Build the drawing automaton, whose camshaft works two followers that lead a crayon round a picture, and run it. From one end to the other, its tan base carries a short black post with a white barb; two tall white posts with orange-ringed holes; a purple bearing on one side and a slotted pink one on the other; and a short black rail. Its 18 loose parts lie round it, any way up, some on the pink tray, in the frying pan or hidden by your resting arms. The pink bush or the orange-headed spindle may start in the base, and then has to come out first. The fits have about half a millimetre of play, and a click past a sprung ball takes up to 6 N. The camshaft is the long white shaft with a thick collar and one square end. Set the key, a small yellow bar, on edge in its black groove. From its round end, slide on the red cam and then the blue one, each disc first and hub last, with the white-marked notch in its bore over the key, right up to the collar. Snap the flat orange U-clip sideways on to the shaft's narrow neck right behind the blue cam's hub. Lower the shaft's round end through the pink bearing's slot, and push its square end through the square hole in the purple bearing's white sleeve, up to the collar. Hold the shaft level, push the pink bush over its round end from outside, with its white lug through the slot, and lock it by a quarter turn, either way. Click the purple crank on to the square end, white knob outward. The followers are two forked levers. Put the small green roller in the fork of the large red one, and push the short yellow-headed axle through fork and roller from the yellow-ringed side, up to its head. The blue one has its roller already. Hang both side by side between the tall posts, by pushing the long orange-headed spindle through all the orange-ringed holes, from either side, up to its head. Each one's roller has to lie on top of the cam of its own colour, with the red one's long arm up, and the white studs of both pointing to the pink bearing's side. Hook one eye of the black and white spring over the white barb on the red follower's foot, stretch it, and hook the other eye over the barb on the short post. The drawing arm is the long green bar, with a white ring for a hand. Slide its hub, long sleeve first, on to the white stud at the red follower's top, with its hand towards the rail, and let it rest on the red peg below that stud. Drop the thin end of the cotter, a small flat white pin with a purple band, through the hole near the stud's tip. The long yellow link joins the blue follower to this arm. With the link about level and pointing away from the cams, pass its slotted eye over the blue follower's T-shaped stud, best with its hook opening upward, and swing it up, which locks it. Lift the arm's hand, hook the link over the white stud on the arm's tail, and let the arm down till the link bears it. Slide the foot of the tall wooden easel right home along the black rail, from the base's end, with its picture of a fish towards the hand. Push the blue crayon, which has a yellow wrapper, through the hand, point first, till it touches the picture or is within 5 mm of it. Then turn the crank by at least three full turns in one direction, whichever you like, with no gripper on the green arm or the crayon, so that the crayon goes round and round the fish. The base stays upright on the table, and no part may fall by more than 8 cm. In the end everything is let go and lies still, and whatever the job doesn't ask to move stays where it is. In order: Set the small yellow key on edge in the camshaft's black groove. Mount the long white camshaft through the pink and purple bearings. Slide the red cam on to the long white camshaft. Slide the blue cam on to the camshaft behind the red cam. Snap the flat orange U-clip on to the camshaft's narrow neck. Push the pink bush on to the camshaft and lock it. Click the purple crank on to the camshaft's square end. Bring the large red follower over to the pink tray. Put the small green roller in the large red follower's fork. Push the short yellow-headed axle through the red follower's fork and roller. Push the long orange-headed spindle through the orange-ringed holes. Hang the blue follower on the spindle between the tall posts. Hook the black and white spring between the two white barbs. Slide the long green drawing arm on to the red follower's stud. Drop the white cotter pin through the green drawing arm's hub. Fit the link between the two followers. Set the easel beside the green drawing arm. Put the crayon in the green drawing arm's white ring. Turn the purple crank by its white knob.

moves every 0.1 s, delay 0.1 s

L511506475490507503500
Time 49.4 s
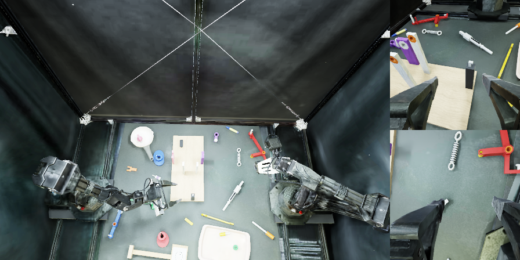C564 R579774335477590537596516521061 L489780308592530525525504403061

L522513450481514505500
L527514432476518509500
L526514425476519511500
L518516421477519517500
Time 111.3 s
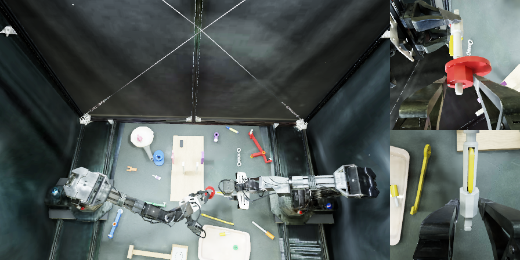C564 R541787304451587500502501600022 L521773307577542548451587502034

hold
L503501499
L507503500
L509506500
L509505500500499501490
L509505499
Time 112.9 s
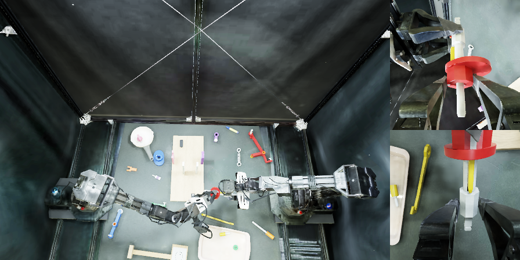C564 R541787304451587500502501600022 L527776307576542549451587501034

L508505499
L510506500
L510506500
L510506500
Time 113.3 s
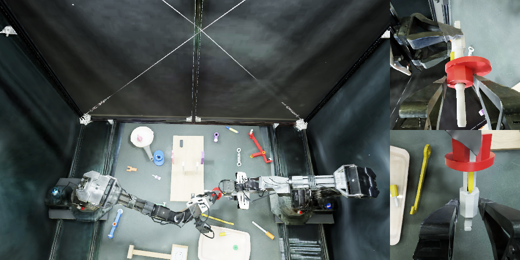C564 R541787304451587500502501600022 L530778307576542549451587501034

L510507501
L510507499
L510506500
L510506499
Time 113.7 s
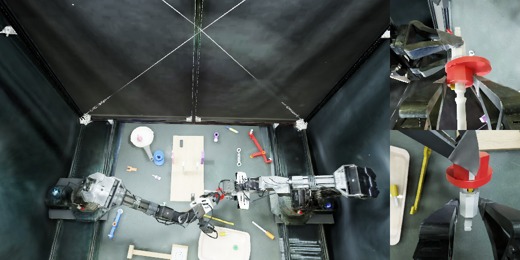C564 R541787304451587500502501600022 L533780306576542549451587502034

L510506500
L506505500
L503502501
R497498501
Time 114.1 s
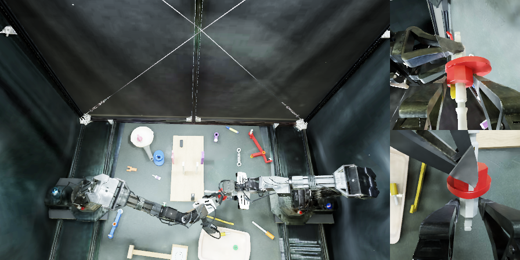C564 R542788304452588500502501600022 L536782306576542549451587501034

R497498500
R498498500
R497497500
R497497501
R498498501
R497497500
R498498500
R497497501
R498498500
R497497501
R498498500
R498498500
R498498500
R498498500
R498498501
R498498500
R497497501
R498498500
R498499500
R498498500
R498498500 L500500500500500500516
R498498501 L500500500500500500516
R498498500 L493497496500500500514
L486492491
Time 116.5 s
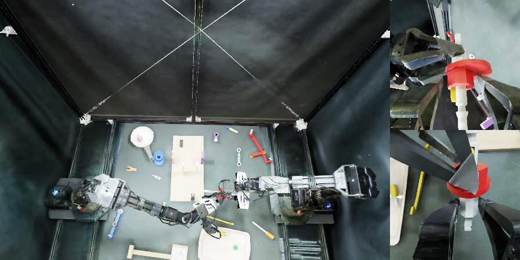C564 R541787304451587500502501600022 L536782306576542549451587501047

L476488484
R502502500 L469480477
R503502500 L477482481
R502502500 L486489488
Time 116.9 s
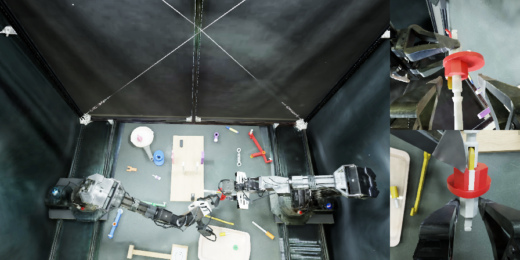C564 R541787304450587500502501600022 L530779303576542550450587502049

R502502500 L492495496
R502501500 L494497499
R502502500 L495495498
L495494498
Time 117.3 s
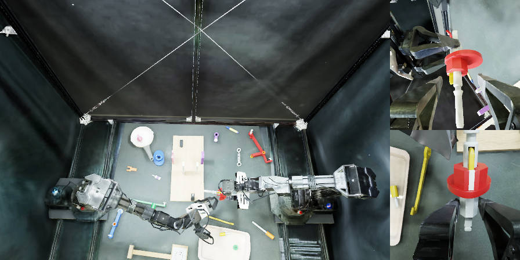C564 R541787304451587500502501600022 L528778301576542549450587502049

L496495499
L498499498
L499500497
L499500498
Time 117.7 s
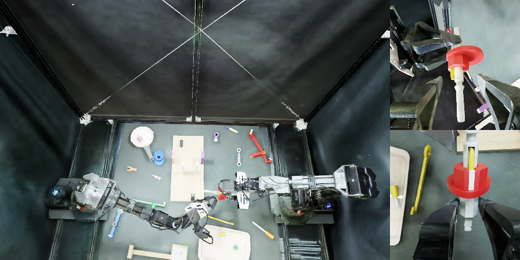C564 R541787304451587500502501600022 L527777302576542549451587501049

hold
hold
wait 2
L476493492
L450489484499499500500
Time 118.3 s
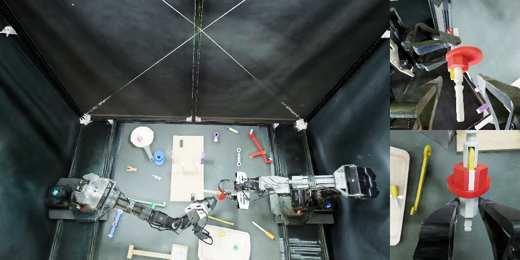C564 R541787304451587500502501600022 L526777301576542549451587501049

L438489487497497500500
L436495494495494500500
L443503516491487500500
L449509530488481500500
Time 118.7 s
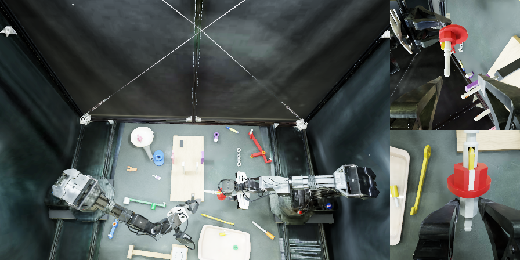C564 R541787304451587500502501600022 L506773297574544551453588494049

L457518543484474500500
L462523551481470500500
L467528559477463499500
L469530562475459497500
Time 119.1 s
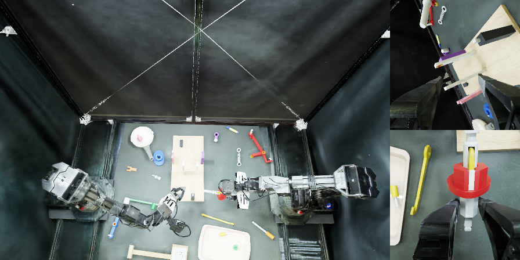C564 R541787304451587500502501600022 L491777311559554560461584462049

L469530557475458495500
L469528550475457494500
L470526543476457492500
L470526538477456492500
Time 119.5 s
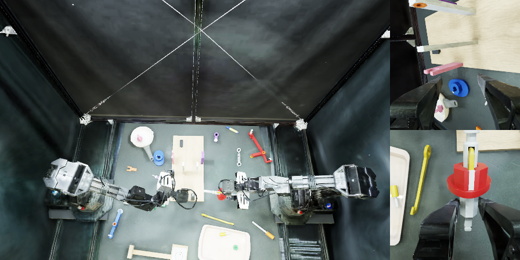C564 R541787304451587500502501600022 L479786330530571564497568427049

L470524532478456491500
L472523528479456491500
L473522523480456491500
L475521520480455490500
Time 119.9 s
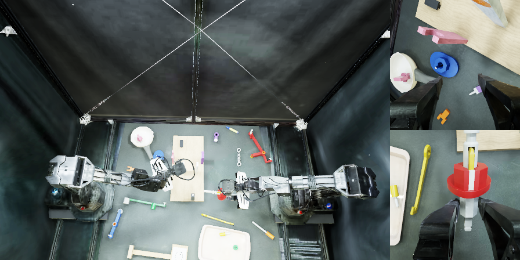C564 R541787304451587500502501600022 L468793340507584553546545423049

L478520516481455490500
L481519515481455490500
L485516513482455490500
L488514512482455490500
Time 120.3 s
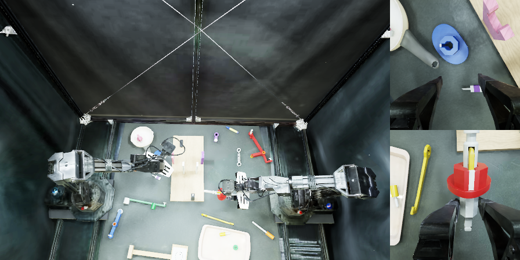C564 R541787304451587500502501600022 L459798345495594533587521455049

L491512511482455490500
L493511511482455490500
L498508512483455490500
L500505515483455490500
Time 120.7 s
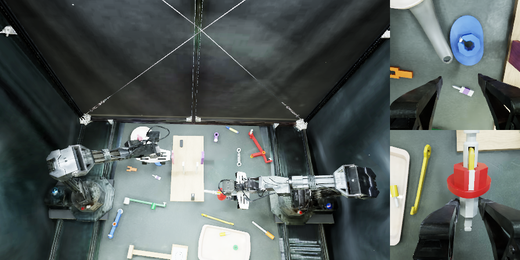C564 R541787304451587500502501600022 L456800348496599510600503507049

L501503517483455489500
L503501520483455489500
L505498523482455489500
L506496526482455488500
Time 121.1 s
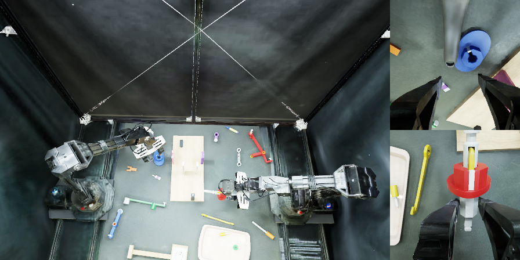C564 R541787304451587500502501600022 L456799352510599492581497559049

L504498519488471492500
L502502511494487497500
L503505504498497499500
L502506502
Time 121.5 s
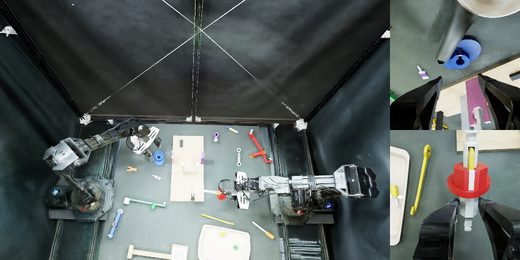C564 R541787304451587500502501600022 L457797357522597486557499582049

L502506502
L501507502
L501505501
L501503502
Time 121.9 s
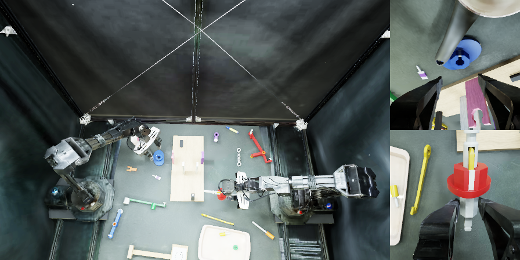C564 R541787304451587500502501600022 L457798357522596485557500582049

L500501502
hold
hold
hold
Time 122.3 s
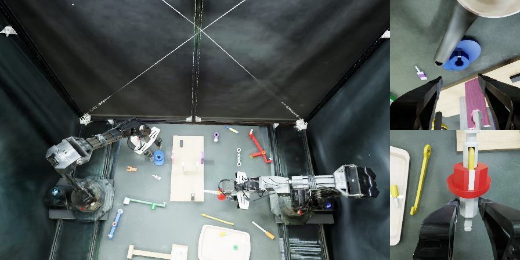C564 R541787304451587500502501600022 L458799358522596485557500582049

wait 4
L501500499501485505500
L503500497502470510500
L505499494503463513500
L507498491504463513500
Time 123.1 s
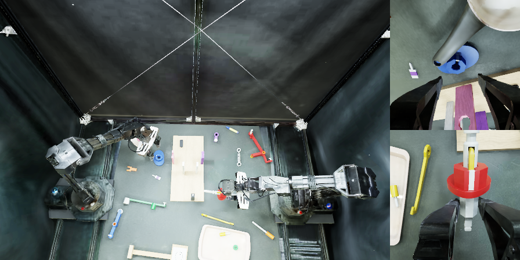C564 R541787304451587500502501600022 L458799359516598490533504594049

L507496493504462513500
L506495494504461514500
L503498495503476510500
L502500496502491505500
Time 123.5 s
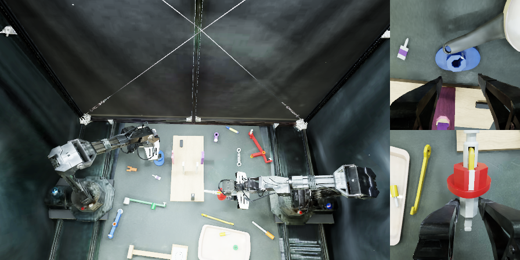C564 R541787304451587500502501600022 L460798357503600500485501599049

L501500497
L500500497
L501500498
L501499497
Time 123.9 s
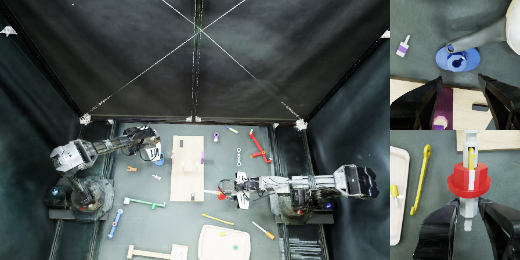C564 R541787304451587500502501600022 L460798357500600501480499598049

L501501497
L500500498
hold
hold
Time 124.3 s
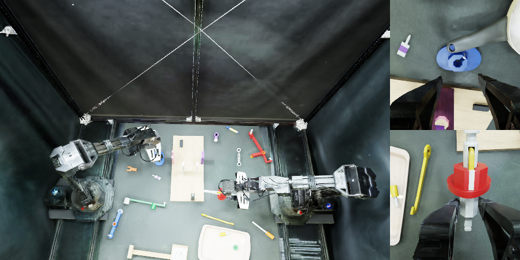C564 R541787304451587500502501600022 L460798357500600501481499598049

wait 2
L500511499
L499522499
L499527499
L497529499
